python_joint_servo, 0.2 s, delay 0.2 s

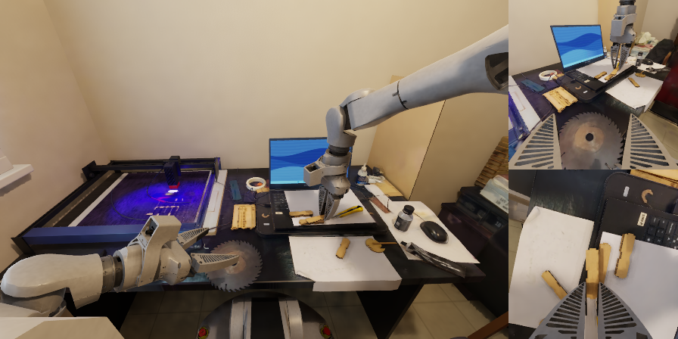R joints 30 -32 -139 -85 38 -18 57, 304 -214 81, 1 0 -100, 96 27 1, 19. L joints 125 25 -22 -151 -15 44 -44, 140 123 131, 63 -62 -47, -71 -71 0, 119. Base. Camera -237 25 571, 87 1 -49, 0 -100 -2
right.servo_j([0.520, -0.562, -2.421, -1.484, 0.661, -0.312, 1.000])
right.gripper.move(0.019)
left.servo_j([2.177, 0.428, -0.379, -2.639, -0.254, 0.769, -0.765])
left.gripper.move(0.119)
base.move(0.000, 0.000, 0.000)

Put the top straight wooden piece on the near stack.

right.servo_j([0.466, -0.519, -2.377, -1.422, 0.734, -0.432, 0.990])
right.gripper.move(0.012)
